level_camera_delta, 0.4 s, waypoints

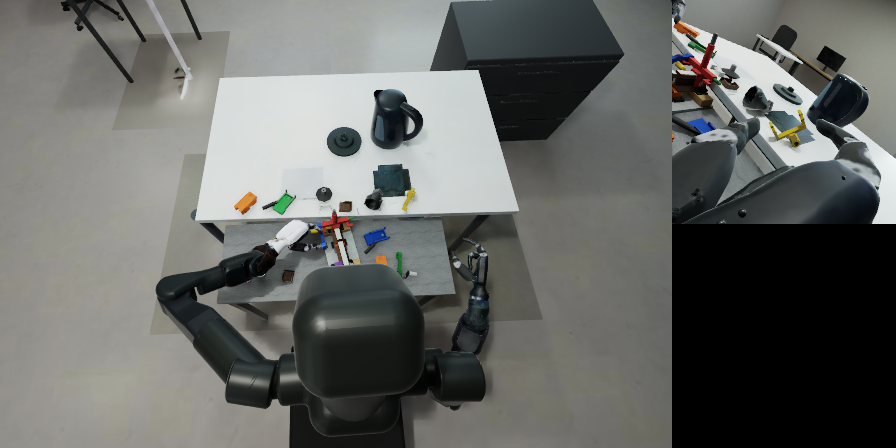R 376 937 324, -67 2 74, 63 -51 59, 46, tips -1 94 169, -4 160 182, -10 98 117, -31 99 119, -48 100 120. L -82 994 376, 65 76 -4, 43 -33 84, 37, tips -7 109 158, -6 170 168, 8 110 110, 33 113 109, 41 114 111. Camera 1092, -1 92 40, 100 2 0

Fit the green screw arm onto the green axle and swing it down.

R500500500500500500504t500501500 L600476488528537532497t500501500i500500500
